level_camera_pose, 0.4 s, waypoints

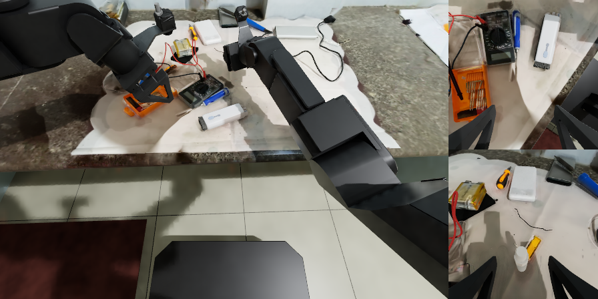R 32 383 557, -37 54 76, 90 -1 44, 59. L -133 296 319, 34 91 24, 59 0 -81, 68. Base. Camera 438, 0 87 50, 100 0 0
R508596389463554576590499544059 L467574330534591524559500419068 B500500500

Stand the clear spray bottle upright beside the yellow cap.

R513592378464556574590499544060
